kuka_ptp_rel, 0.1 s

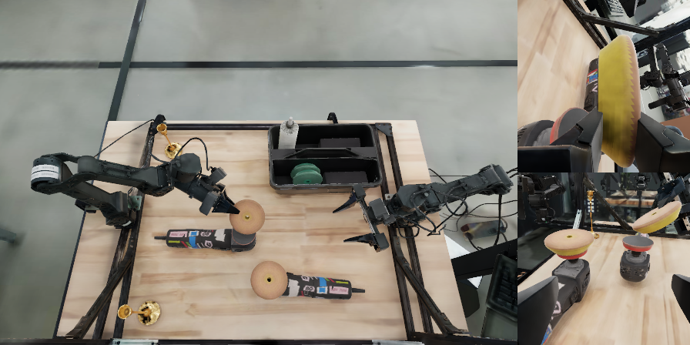R joints 17 13 6 -2 0 0, -70 -219 191, -27 95 -14, 96 28 0, 79. L joints 12 80 29 31 36 -50, -24 78 182, -42 -87 -26, -53 0 85, 17. Camera -304 6 1040, 42 1 -91, 0 -100 -1

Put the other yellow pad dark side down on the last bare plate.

R: GRIP(79.0)
L: PTP_REL {A1 -0.41, A2 -0.80, A3 -0.21, A4 -0.97, A5 0.29, A6 -3.93}
L: GRIP(0.0)
